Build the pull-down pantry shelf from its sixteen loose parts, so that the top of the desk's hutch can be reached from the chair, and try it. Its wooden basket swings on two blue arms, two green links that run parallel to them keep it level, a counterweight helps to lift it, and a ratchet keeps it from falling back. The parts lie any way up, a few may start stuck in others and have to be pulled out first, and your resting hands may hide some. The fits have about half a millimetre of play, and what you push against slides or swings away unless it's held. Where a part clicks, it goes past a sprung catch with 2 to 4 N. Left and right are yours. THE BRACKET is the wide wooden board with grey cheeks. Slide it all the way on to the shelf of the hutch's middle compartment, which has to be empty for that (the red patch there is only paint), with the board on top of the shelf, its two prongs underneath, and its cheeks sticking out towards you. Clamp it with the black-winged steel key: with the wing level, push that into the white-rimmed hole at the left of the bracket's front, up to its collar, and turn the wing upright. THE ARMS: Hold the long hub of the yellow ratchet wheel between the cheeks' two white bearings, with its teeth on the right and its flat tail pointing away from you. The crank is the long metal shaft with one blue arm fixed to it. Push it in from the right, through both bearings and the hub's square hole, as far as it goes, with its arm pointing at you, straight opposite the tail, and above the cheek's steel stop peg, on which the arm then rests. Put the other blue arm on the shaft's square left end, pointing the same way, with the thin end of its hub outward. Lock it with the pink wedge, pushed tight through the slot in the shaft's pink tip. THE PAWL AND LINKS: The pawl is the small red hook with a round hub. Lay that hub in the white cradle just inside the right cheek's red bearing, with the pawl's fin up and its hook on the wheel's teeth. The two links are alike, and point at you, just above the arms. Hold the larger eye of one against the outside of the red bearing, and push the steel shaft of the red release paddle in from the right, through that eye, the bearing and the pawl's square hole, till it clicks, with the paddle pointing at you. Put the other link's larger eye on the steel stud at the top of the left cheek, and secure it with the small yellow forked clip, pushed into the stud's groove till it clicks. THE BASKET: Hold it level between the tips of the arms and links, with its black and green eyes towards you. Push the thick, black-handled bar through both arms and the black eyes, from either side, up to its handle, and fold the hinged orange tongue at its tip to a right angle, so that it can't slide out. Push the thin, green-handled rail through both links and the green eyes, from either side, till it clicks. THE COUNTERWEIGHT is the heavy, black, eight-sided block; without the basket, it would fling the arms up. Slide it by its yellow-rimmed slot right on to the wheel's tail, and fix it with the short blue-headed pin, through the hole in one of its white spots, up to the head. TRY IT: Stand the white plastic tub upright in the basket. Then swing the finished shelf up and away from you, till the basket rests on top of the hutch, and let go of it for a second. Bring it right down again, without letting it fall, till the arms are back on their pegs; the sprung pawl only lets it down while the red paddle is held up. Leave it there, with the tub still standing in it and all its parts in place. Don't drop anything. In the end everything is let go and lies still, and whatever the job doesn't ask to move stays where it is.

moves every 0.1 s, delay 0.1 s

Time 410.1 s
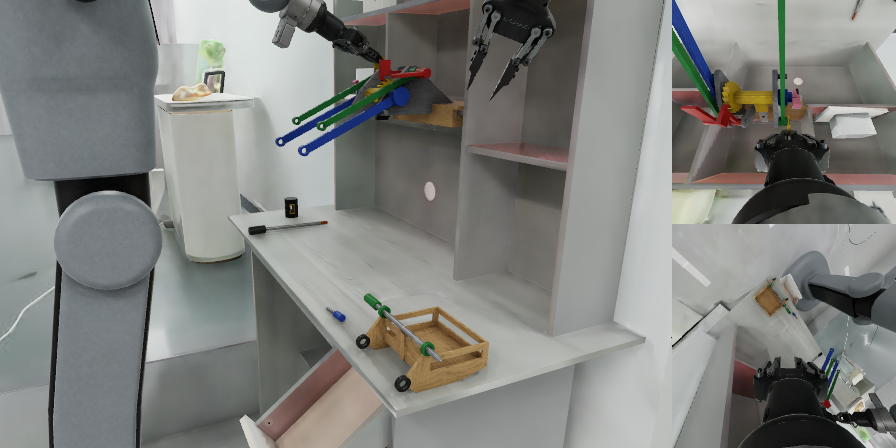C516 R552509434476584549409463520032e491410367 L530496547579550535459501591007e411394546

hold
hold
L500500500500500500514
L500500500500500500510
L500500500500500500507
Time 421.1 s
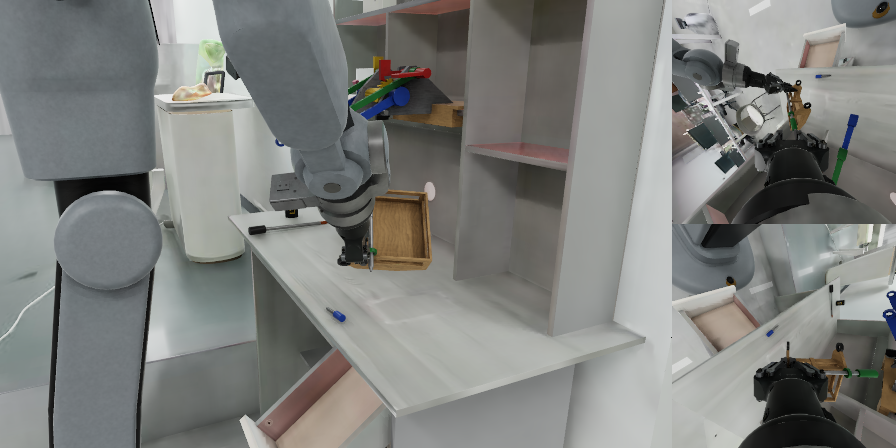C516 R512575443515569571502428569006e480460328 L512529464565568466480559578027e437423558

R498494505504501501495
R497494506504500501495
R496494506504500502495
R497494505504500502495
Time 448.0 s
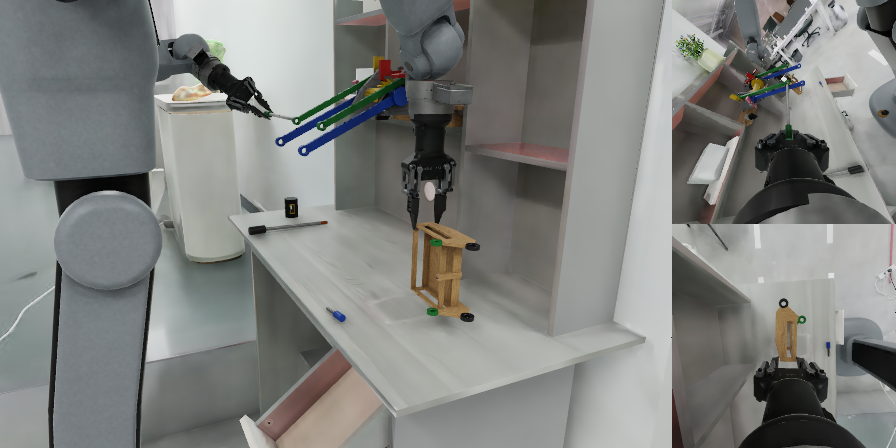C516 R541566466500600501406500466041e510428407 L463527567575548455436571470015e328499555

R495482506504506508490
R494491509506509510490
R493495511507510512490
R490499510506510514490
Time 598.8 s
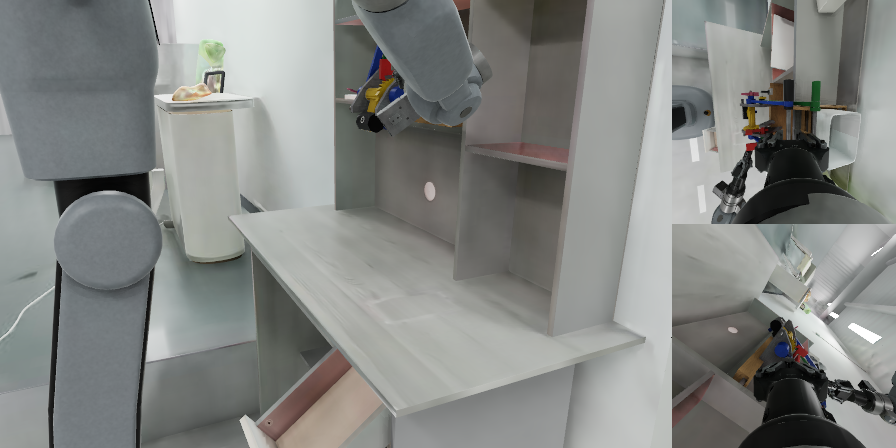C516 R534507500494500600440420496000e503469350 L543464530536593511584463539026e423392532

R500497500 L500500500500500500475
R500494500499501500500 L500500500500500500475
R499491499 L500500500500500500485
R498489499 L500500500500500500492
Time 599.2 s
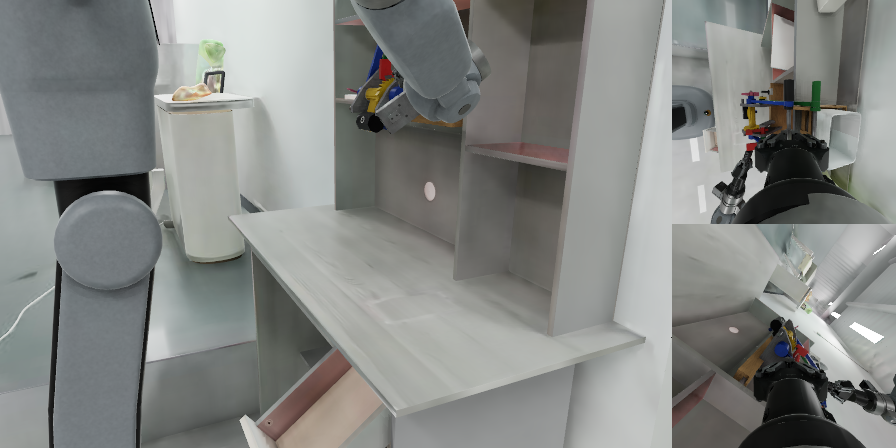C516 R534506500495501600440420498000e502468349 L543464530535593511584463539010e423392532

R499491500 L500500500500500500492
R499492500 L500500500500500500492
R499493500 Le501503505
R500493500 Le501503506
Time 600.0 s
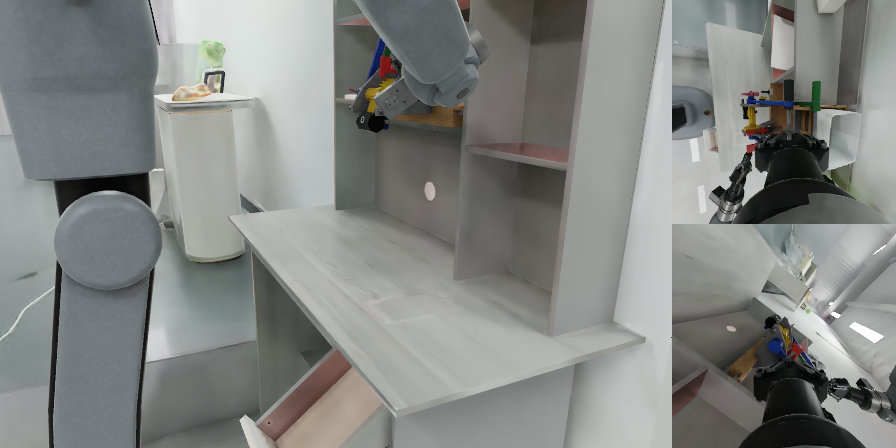C516 R533502500495501600440420498000e501467347 L543464530535593511585463539010e423392534

R500496500
R500496501
R500496501
R500496501
R500496501
R500496501
R500497501
hold
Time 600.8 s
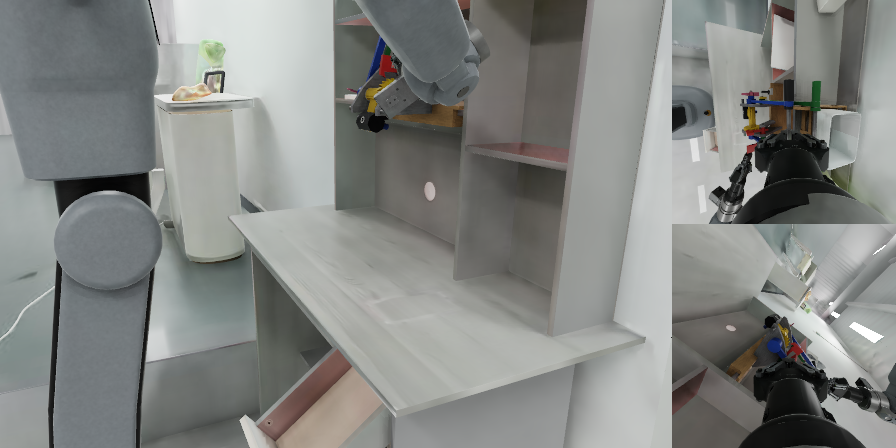C516 R533501500495501600440420498000e501466347 L543464530535593511585463539010e423392534

L491497497
L481494494
L473493489
L470494486
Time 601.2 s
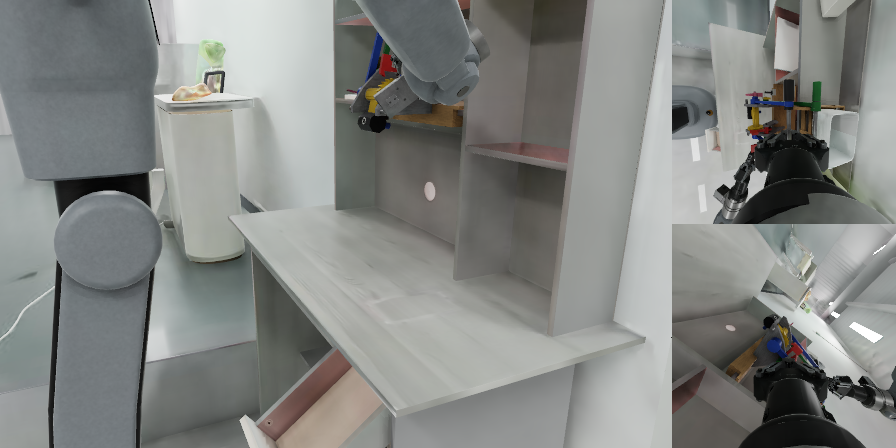C516 R533501500495501600440420498000e501466347 L537462528535593511584463539010e417390535

L467497485
L466499484
L476500489
L476502489e478491492
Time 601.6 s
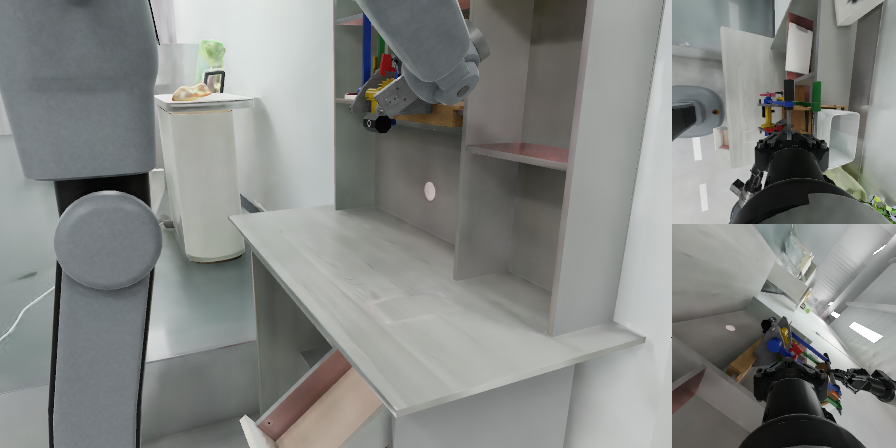C516 R533501500495501600440420498000e501466347 L525461522535593511585463539010e406387535

L471504487e472489489
L476504490
L477506491
L472508489
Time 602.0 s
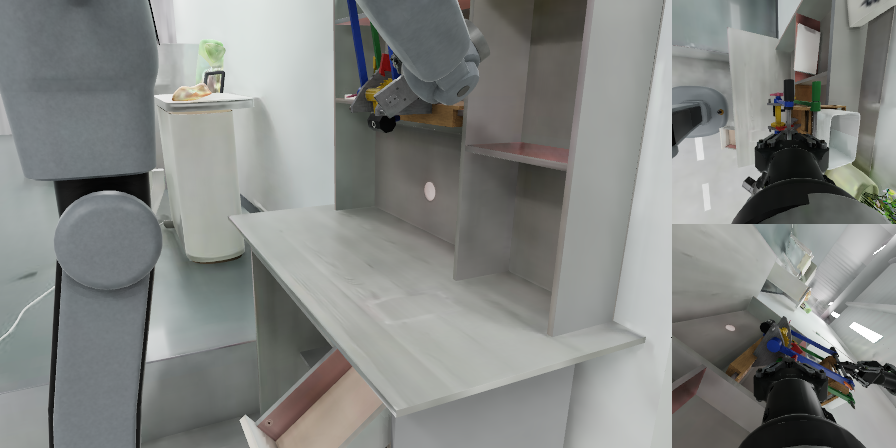C516 R533501500495501600440420498000e501466347 L516463518535593511584463539010e399384533

L476508489e478492485
L477510490e478491480
L473512491
L478511492
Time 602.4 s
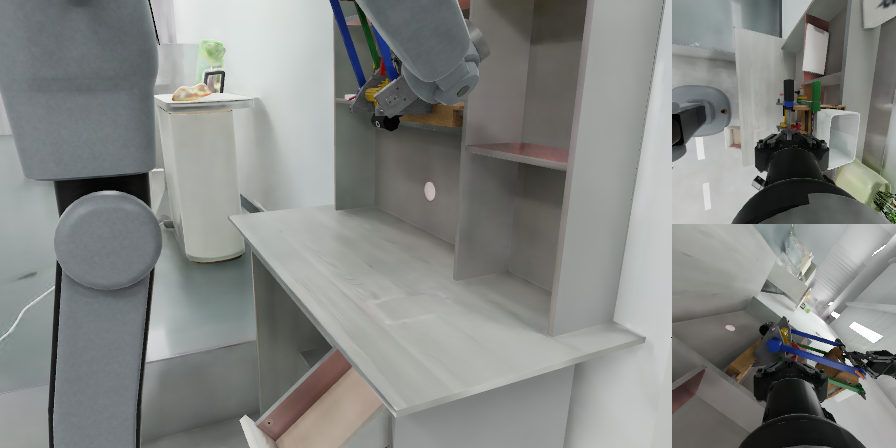C516 R533501500495501600440420498000e501466347 L506466513536593511584463539010e390382529

L479514492e482495486
L476517490e478495482
L478515493
L480517494
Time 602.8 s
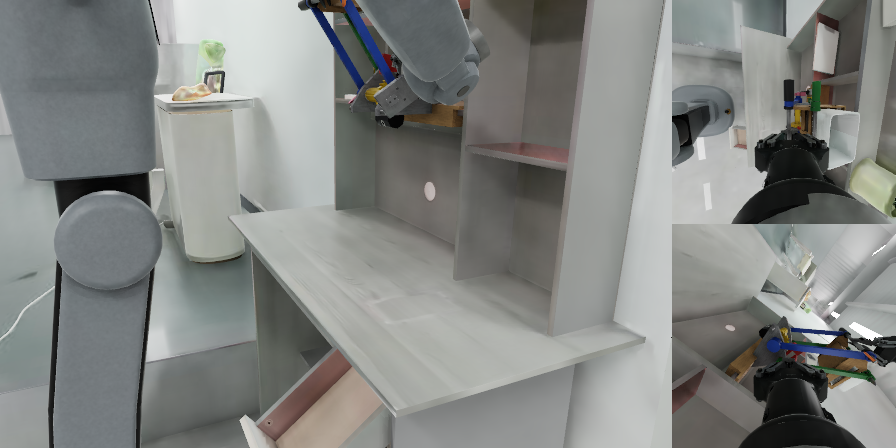C516 R533501500495501600440420498000e501466347 L496473509535593511585464539010e381381525

L478521492e483498487
L481519493e486496481
L482520495
L481524494
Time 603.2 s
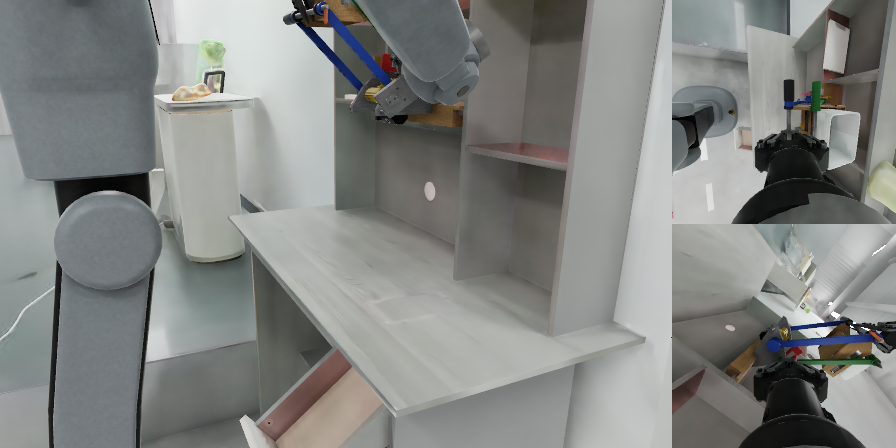C516 R533501500495501600440420498000e501466347 L490479506536593511584463539010e377380521

L483522495
L485523496e495498489
L485526495e496498488
L486523498
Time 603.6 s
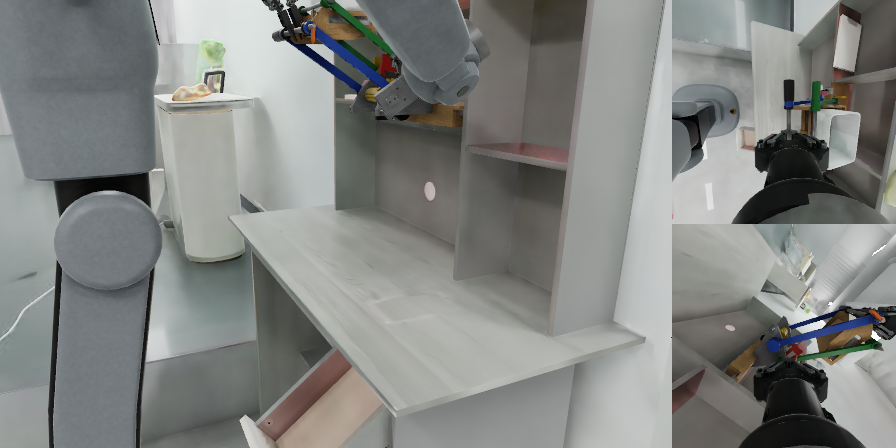C516 R533501500495501600440420498000e501466347 L484488503536593510584463539010e375380520

L488524498
L489529496
L490525498
L492526499
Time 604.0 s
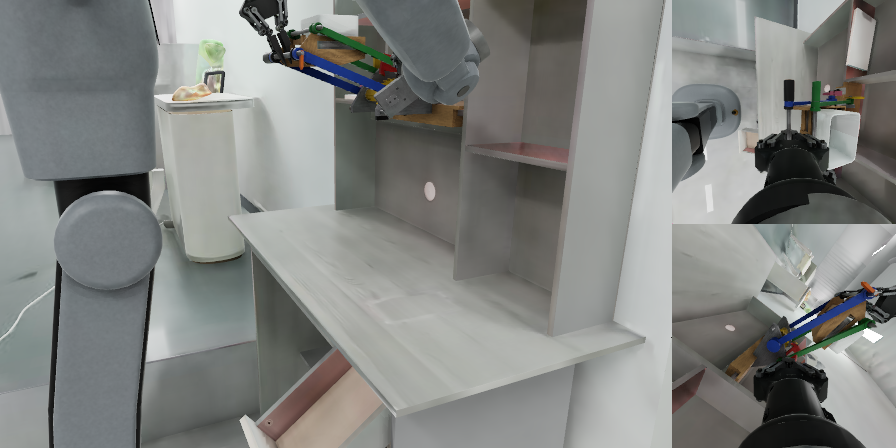C516 R533501500495501600440420498000e501466347 L479500501535593511584463539010e377379518

L493531497
L493525499
L496525500e522501509
L498532499e533503514
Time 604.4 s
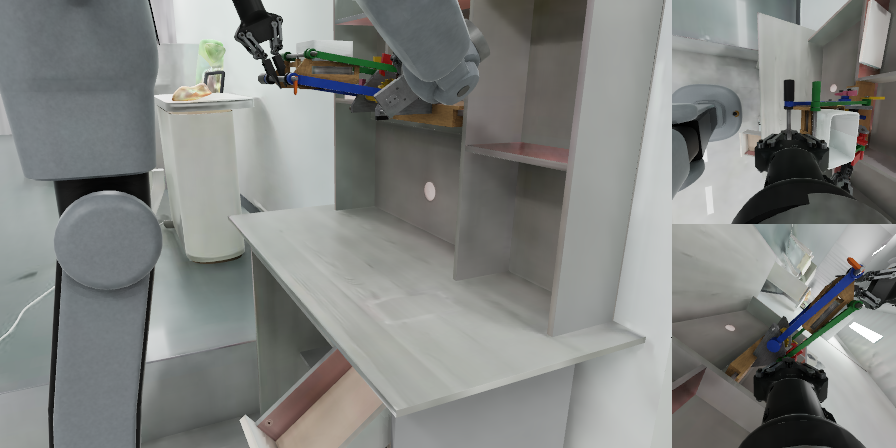C516 R533501500495501600440420498000e501466347 L477510500536593511584463539010e384379519

L497525500
L500523501
L502526501
L501525503e533509517
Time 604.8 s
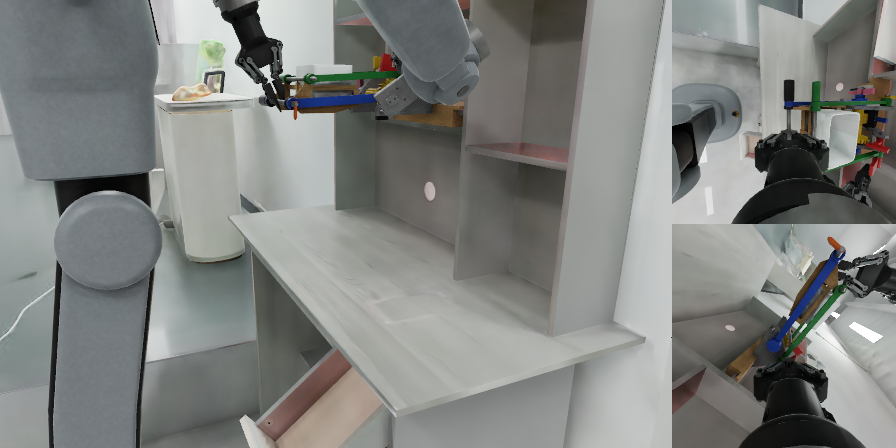C516 R533501500495501600440420498000e501466347 L477522500535593511585463539010e395380523

L500513502e520509522
L501510501
L503512501
L503513501
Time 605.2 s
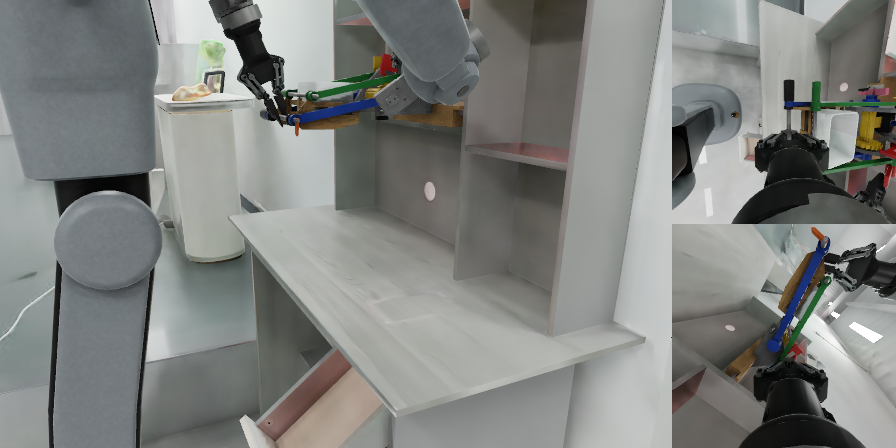C516 R533501500495501600440420498000e501466347 L478527501535593511584463539010e404383528

L502510501e515508512
L502508501e513509515
L502507501
L502507501
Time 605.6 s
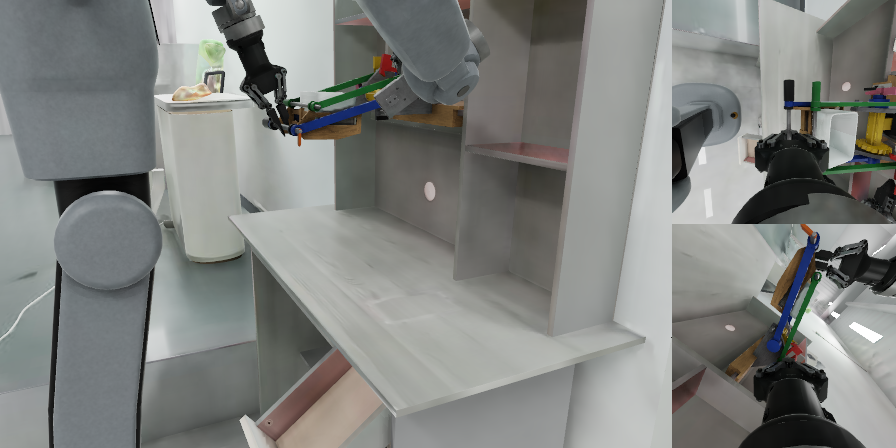C516 R533501500495501600440420498000e501466347 L478531501535593511585463539010e410386530

L502507501
L501506501e509506507
L500503501e505505508
hold
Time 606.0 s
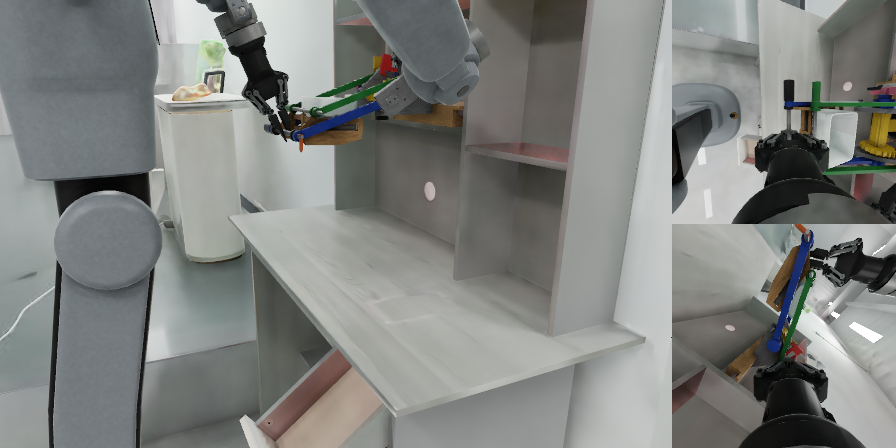C516 R533501500495501600440420498000e501466347 L479533501536593511584463539010e413387532

hold
hold
L501503501
L502506501
L502507501
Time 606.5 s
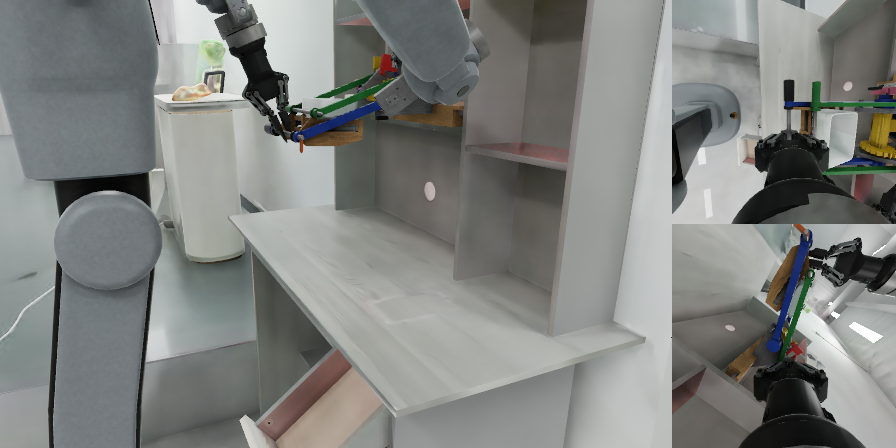C516 R533501500495501600440420498000e501466347 L479534501535593511584463539010e414388533

L502506501
L502507501e509507507
L502507501e509507508
L502506501
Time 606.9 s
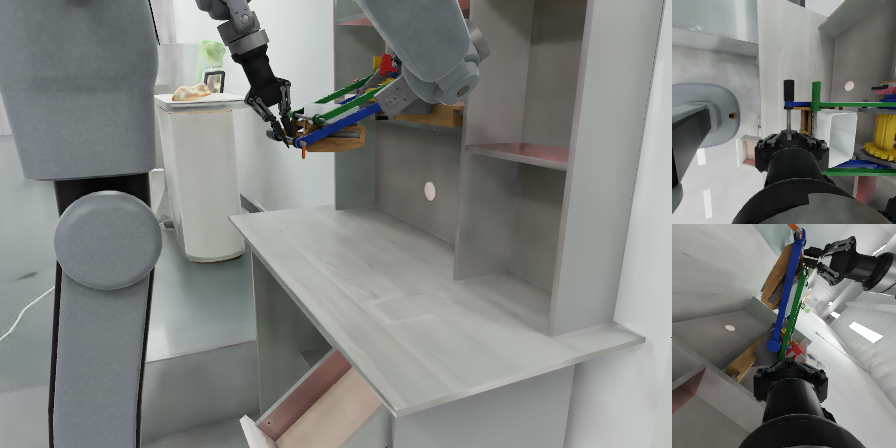C516 R533501500495501600440420498000e501466347 L480536502536593511584463539010e417390534

L502506501
L502506501
L502506501
L503507501e509507507
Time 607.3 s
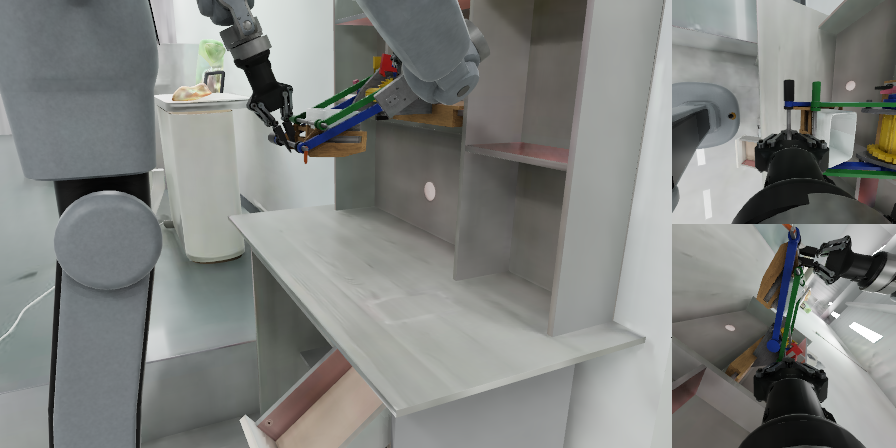C516 R533501500495501600440420498000e501466347 L481539502536593511584463539010e421392535

L503507501e508508508
L500500500
L500500500
L500500500
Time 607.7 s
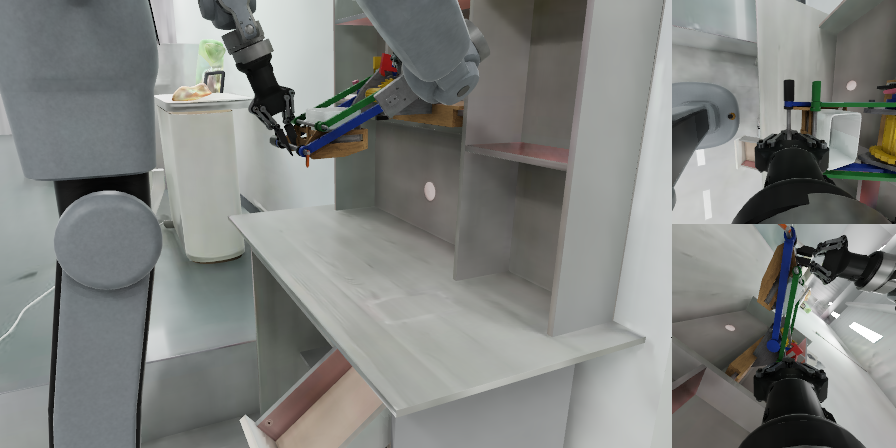C516 R533501500495501600440420498000e501466347 L482540502535593511584463539010e422393537

L500499500
L499498500
hold
hold
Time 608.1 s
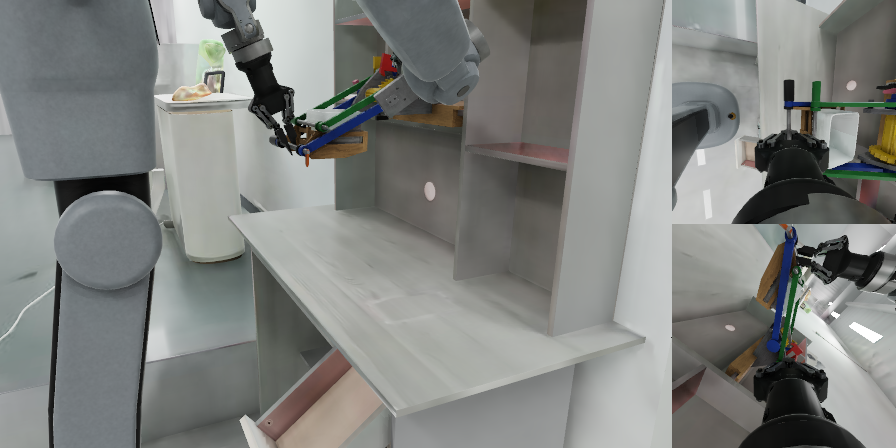C516 R533501500495501600440420498000e501466348 L481540502535593511585463539010e422393537

R501505500
R501510500
R501514500 L500500501500500500515
R501516500 L500500501500500500515
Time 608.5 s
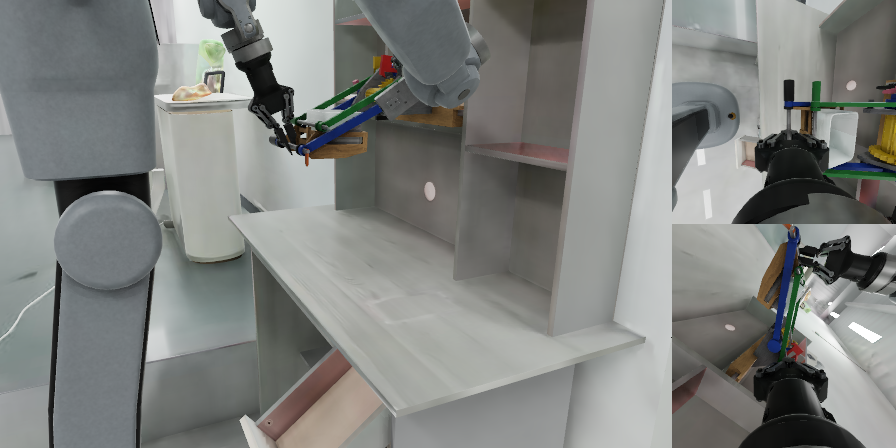C516 R533502500495500600440420497000e501467348 L481540502535593511584463539011e421393537

R501516498 L500500500500500500512
R501516496
R502513486 L496490499
R502509477 L491479498
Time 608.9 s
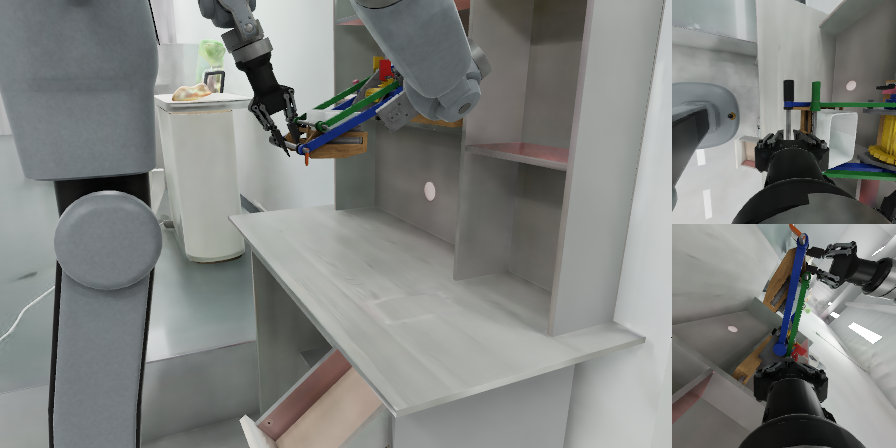C516 R534506499495500600439421496000e501468347 L481538502535593511585463539023e419392537

R502507474 L491476496
R500505477 L492481497
R500504481e489505488 L494485498e479488488
R500504488e493505492 L496491498e486489484
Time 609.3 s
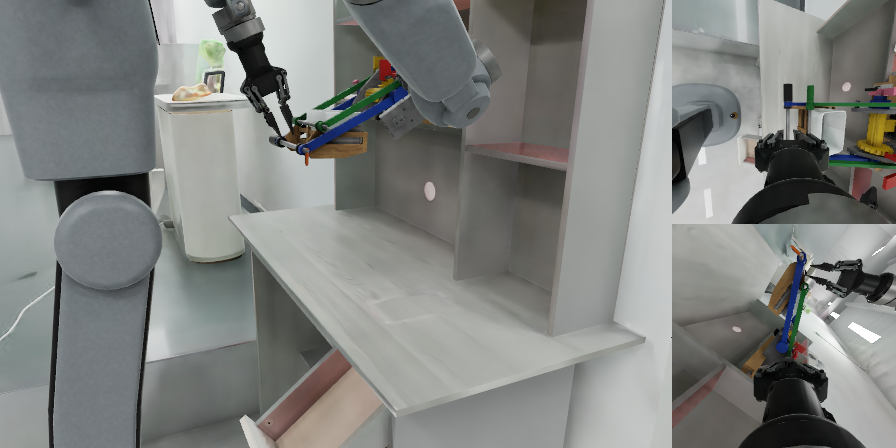C516 R535507489495500600439420497000e497468343 L478530501535593511585463539023e409388536

R500503495 L497492500
R498503499 L496493500
R498503499 L497493499
R499503499 L497494499e490494490
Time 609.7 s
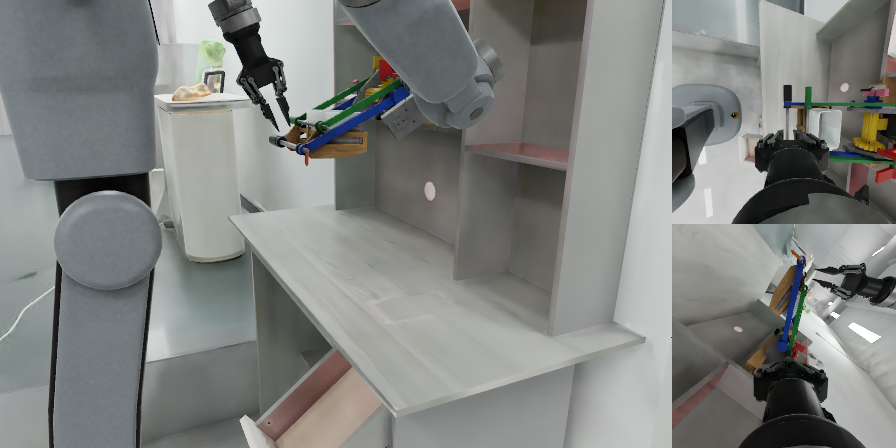C516 R535507488495500600440420497000e496469341 L477526501536593511584463539023e404385533

R499503499 L497494499e489493488
R499503499 L497494500
R499503499 L497495499
R499503499 L497496499
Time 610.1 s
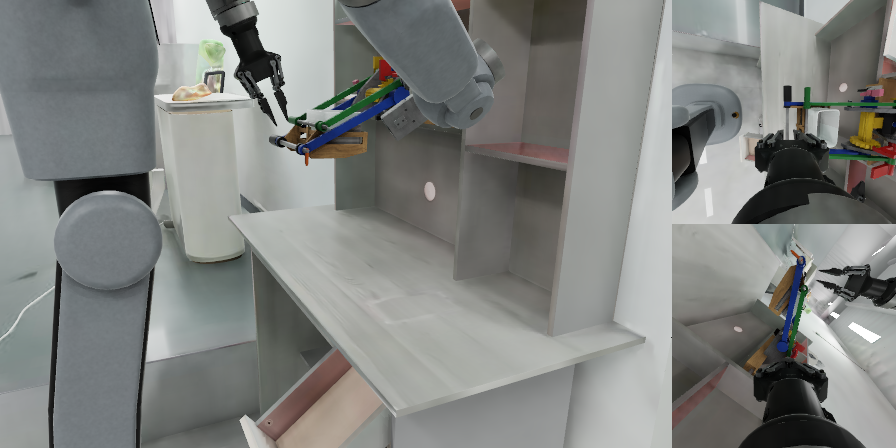C516 R535507488495500600440420497000e496469341 L476524501536593511584463539023e400383530

R499503499 L498498500
R499503500 Le498498494
R499502500 Le499498494
hold
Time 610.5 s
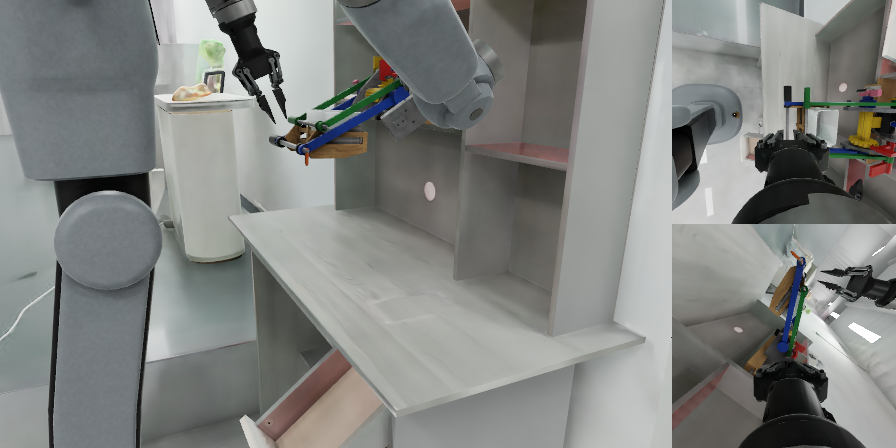C516 R535507488495500600440420497000e496469341 L475523501536593511584463539023e399383530

hold
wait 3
R500502500500499500525
R500501500500499500525
R501501500500500500519
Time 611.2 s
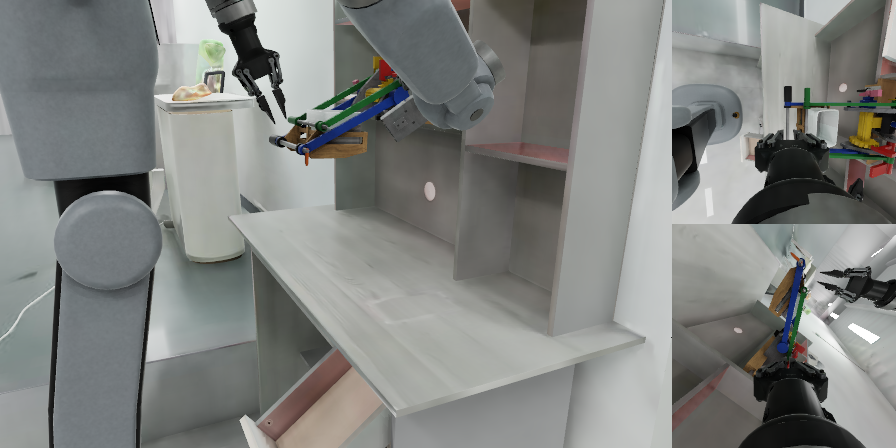C516 R534508488495500600440420497013e496469341 L475523501536593511584463539023e398383529

R501500500500500500506
hold
hold
hold
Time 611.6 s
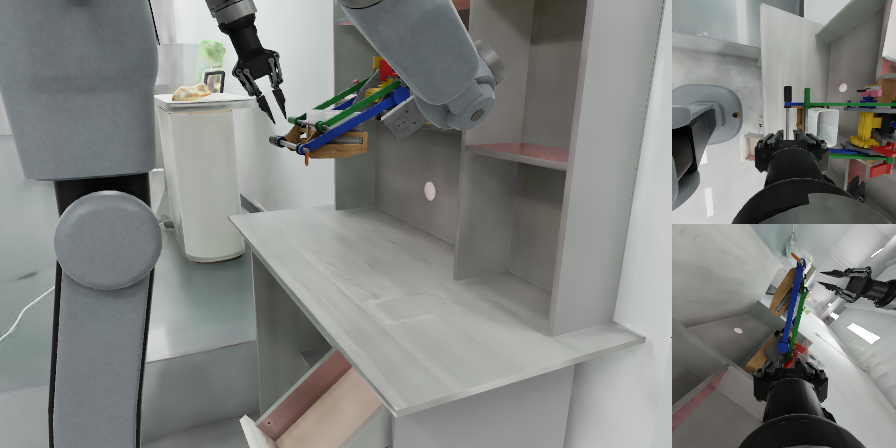C516 R534508488495501600440420497025e496469341 L475523501535593511584463539023e398383529

hold
hold
hold
hold
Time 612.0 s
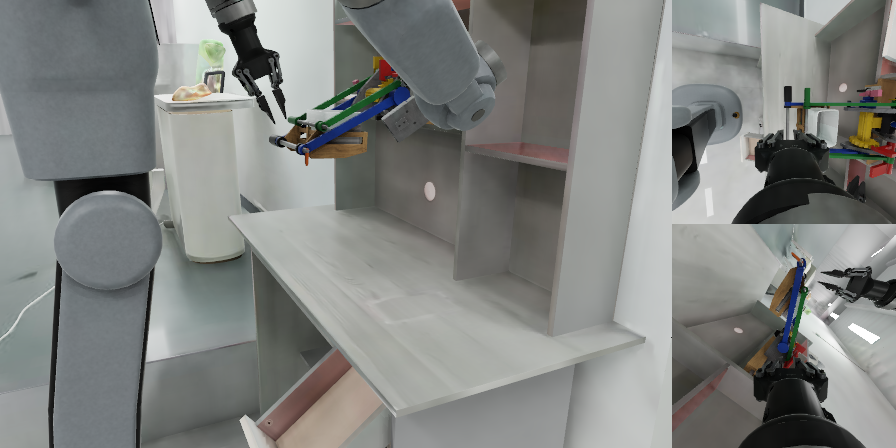C516 R535508488495501600440420497025e496469341 L475523501535593511584463539023e398383529

hold
hold
hold
hold
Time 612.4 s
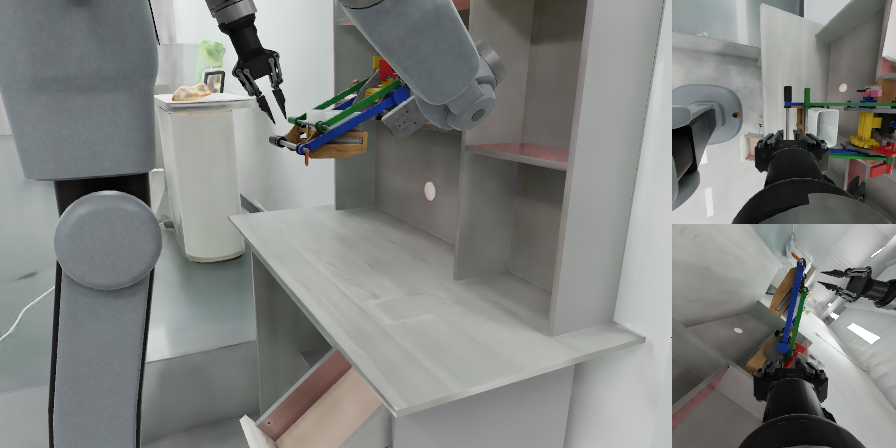C516 R535508488494500600440420497025e496469341 L475523501535593511584463539023e398383529

hold
hold
hold
hold
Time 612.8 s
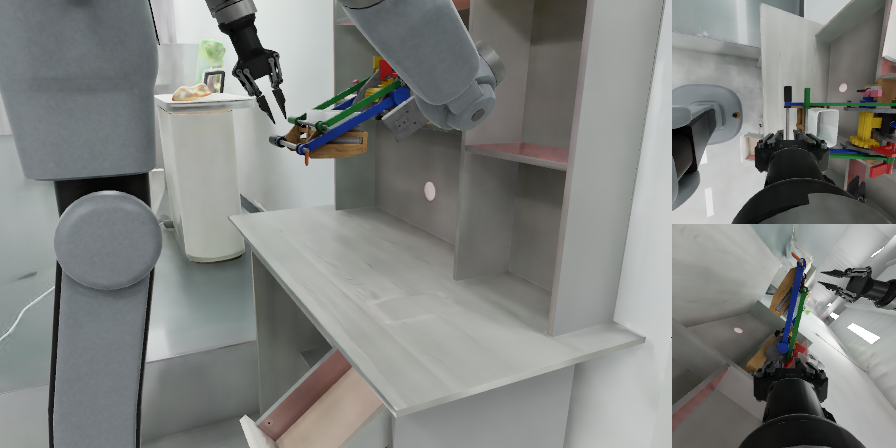C516 R535508488494500600440420497025e496469341 L475523501535593511584463539023e398383529

done
